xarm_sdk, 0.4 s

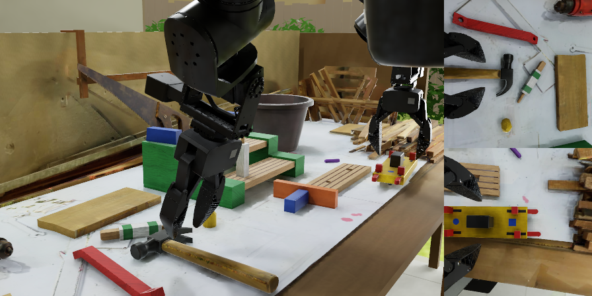R 93 -229 52, 1 -4 -100, -99 -10 0, 80. L 229 396 52, 34 -2 -94, -4 -100 0, 49. Camera -233 945 351, 56 -79 -23, -81 -58 0
right.set_servo_cartesian([93.3, -229.5, 51.6, -179.9, -2.3, -84.1])
right.set_gripper_position(738)
left.set_servo_cartesian([228.6, 395.6, 52.5, 180.0, -20.0, -2.5])
left.set_gripper_position(450)

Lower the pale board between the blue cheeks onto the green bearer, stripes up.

right.set_servo_cartesian([93.5, -229.4, 56.0, -179.8, -2.3, -84.1])
right.set_gripper_position(796)
left.set_servo_cartesian([228.6, 395.5, 52.5, 179.9, -20.0, -2.5])
left.set_gripper_position(456)
